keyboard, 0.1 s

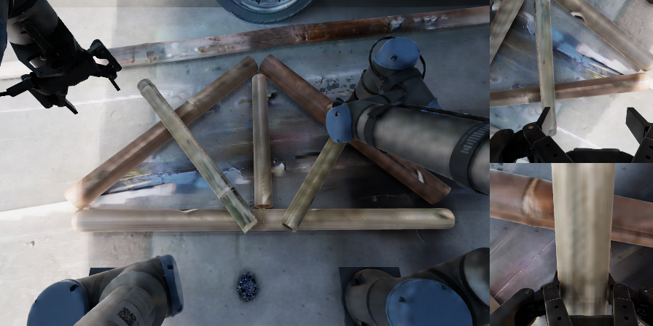R 322 705 417, 2 100 3, 84 0 -55, 48. L -303 435 322, 0 100 1, -79 1 -61, 87. Camera 848, 0 92 38, 100 0 0

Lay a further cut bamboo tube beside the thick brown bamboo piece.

R> f10 x40
